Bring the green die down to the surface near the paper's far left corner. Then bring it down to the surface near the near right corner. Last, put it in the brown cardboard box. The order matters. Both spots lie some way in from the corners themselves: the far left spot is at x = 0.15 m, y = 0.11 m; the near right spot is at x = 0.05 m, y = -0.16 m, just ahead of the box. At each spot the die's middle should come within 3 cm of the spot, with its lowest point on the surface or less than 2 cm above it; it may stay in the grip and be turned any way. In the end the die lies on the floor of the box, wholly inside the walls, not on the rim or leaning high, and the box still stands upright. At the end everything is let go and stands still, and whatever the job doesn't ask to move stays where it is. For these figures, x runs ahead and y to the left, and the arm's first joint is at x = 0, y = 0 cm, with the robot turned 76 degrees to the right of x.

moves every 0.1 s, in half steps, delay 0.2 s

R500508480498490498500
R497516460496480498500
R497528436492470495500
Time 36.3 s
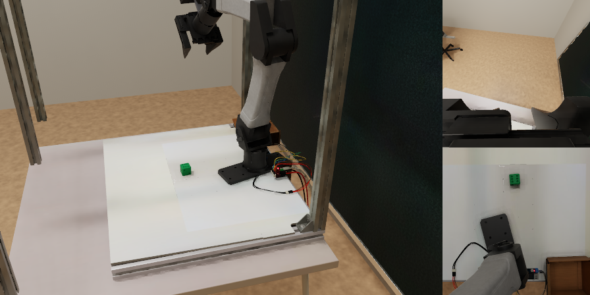C531 R479610582464565567588501547074

R498548416487460491500
R495564407483454489493
R489566405483452487493
R487562403485450487500
R489560405487450487500
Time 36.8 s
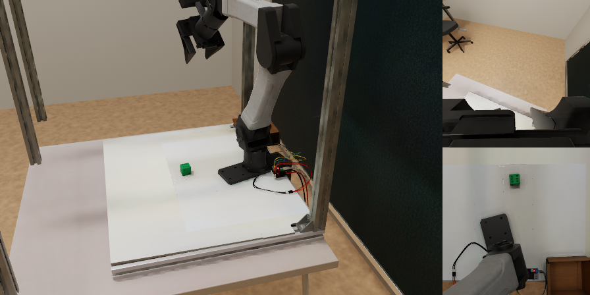C531 R480613569453568556578501563065

R491560405489450487495
R493562405489450487495
R495564405487450487500
R497564408489452487500
R497564410489452485496
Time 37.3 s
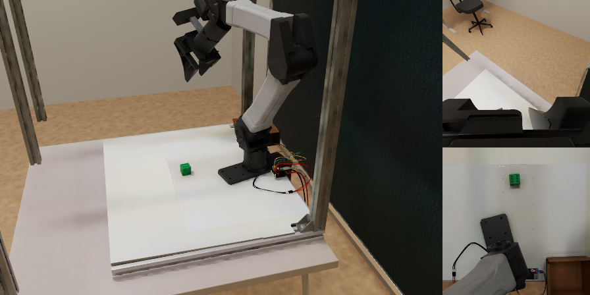C531 R478620551444574538556500583061

R497564408489452485500
R499566410491454483495
R503566410491454483500
R507568412491456481500
R509568414493456481500
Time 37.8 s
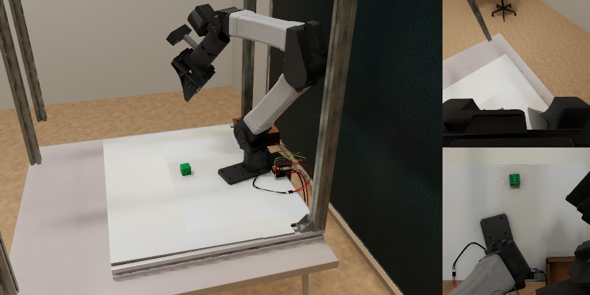C531 R476628534441578518529500596056

R510570417493458481500
R514572419496460480500
R516574423498462478500
R515572429502464478500
R515556457501478484500
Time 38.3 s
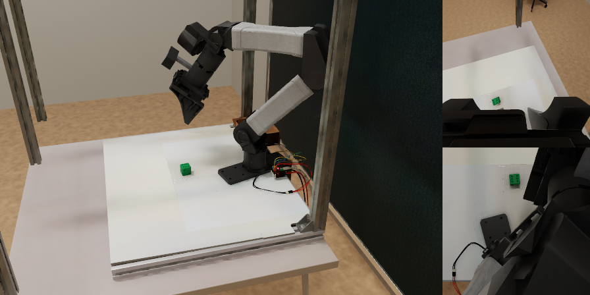C531 R476637516444583497497501600056

R515552465501484484500
R515552465503484486500
R517554461501482484500
R520550471501490484500
R518544479501492484500
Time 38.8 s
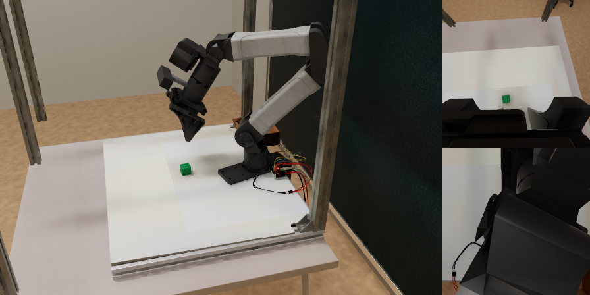C531 R475644507449585488478500597056

R517544481501494484500
R517544483501494484500
R519542485503494484500
R519542487503494484500
R519542487503494486500
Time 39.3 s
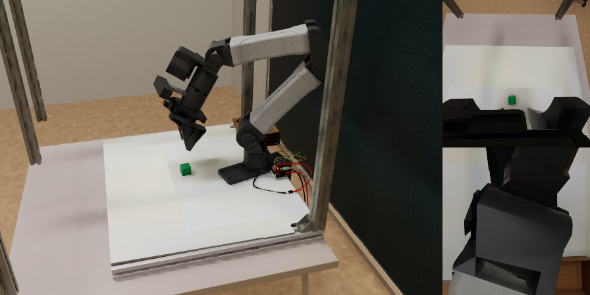C531 R475647502451586485471500596056

R521542488503494486500
R521538492503498486500
R520534496501500486500
R520532500501502486500
R520530502501502486500
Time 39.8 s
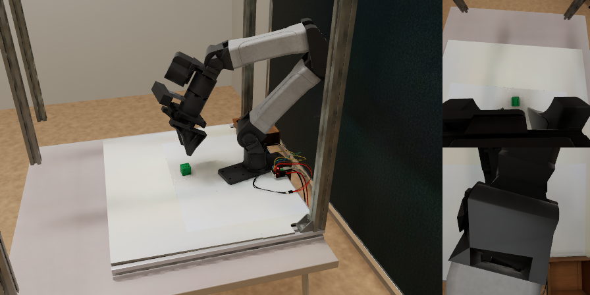C531 R475649500453587483466500594056

R520530502501502488500
R520530502501502488500
R516524501503502490500
R508512501502500494500
R504506500
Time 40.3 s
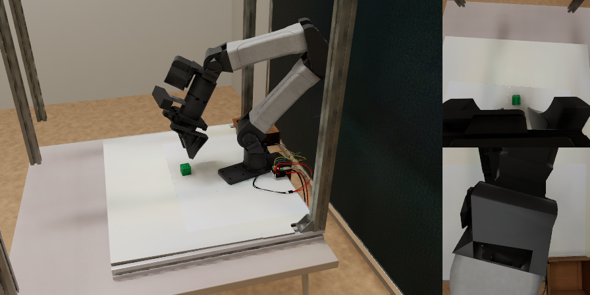C531 R477652500457589484467501594056

hold
hold
R494514498
R488526497
R492540497
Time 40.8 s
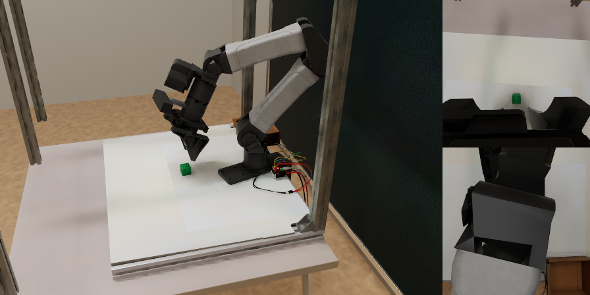C531 R477653500457589485467500594056

R496542498
R498536498
R498526498
R500520498
R500518498
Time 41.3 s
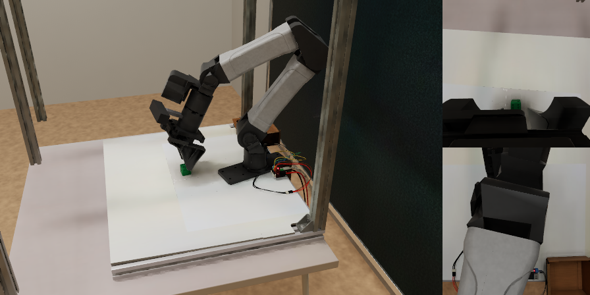C531 R475661500458589485467501594056

R500518498
R500518500
R500518500
R502516500
R502510500
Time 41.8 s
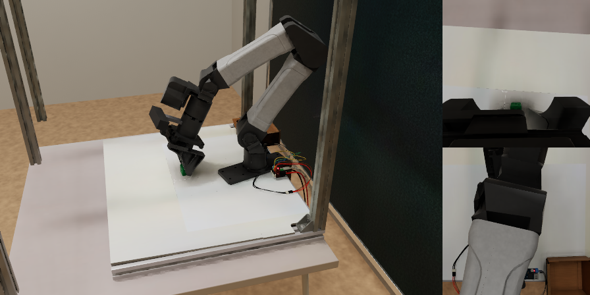C531 R474665500457589485467501594056

R502504500
hold
hold
R500500500500498500460
R500500500500498500460
